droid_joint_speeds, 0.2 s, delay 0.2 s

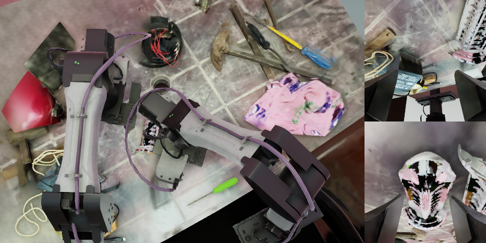R joints 24 103 61 -49 0 -112, 298 -132 24, -1 0 -100, 69 72 -1, 71. L joints -29 140 142 -92 0 7, 379 32 119, -1 1 -100, -58 -82 0, 86. Camera 106 -20 985, 22 -12 -97, -46 -89 0

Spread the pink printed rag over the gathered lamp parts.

[-0.03, -0.22, 0.47, -0.66, 0.00, -0.02, 0.19, -0.01, 0.02, 0.05, -0.02, 0.00, -0.02, 0.00]
